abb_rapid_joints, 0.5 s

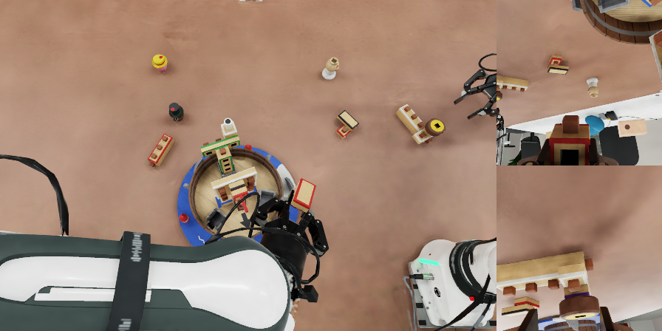R joints 6 44 -40 -102 45 77 14, 437 -622 101, -39 71 -58, -91 -41 10, 55. L joints -87 5 -10 -122 72 121 68, 113 -91 313, 78 -33 -54, 45 89 9, 32. Camera 0 1 849, 32 1 -95, 1 -100 0
T_ROB_R: MoveAbsJ [5.6,43.7,-40.0,-102.1,45.4,77.4,14.5], vmax, fine, tool0;
T_ROB_R: g_MoveTo 54.9;
T_ROB_L: MoveAbsJ [-87.3,5.3,-9.8,-122.4,72.4,121.3,68.4], vmax, fine, tool0;
T_ROB_L: g_MoveTo 31.6;

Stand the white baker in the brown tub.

T_ROB_R: MoveAbsJ [1.9,49.7,-35.1,-98.9,46.1,74.9,5.1], vmax, fine, tool0;
T_ROB_R: g_MoveTo 55.1;
T_ROB_L: g_MoveTo 0.4;
